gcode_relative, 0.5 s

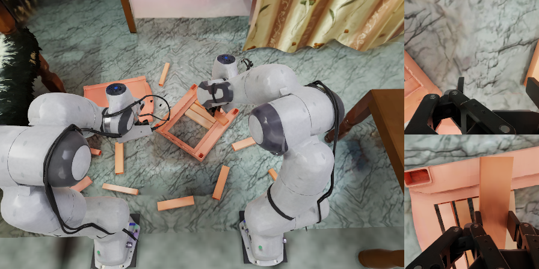R 511 -129 98, -4 5 -100, -68 73 6, 35. L 384 238 91, -5 0 -100, -31 95 1, 80. Camera -129 -30 1114, 46 -3 -89, -3 -100 2

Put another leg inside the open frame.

T1 G91 G1 X-11.0 Y62.3 Z-7.6 A0.2 B0.0 C5.7 S0.0
T2 G91 G1 X-30.0 Y54.7 Z-15.0 A0.2 B-1.2 C-6.5 S80.4
